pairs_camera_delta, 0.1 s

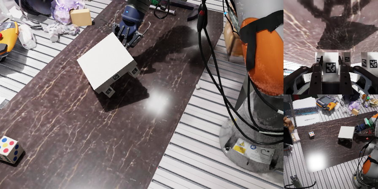R -85 -160 1002, -39 90 17, 73 42 -55, 31. Camera 756, -3 -65 -76

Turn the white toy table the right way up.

position x=-2 y=+23 z=+21 rotation rx=-6.9 ry=-7.2 rz=+7.7 grip=-31
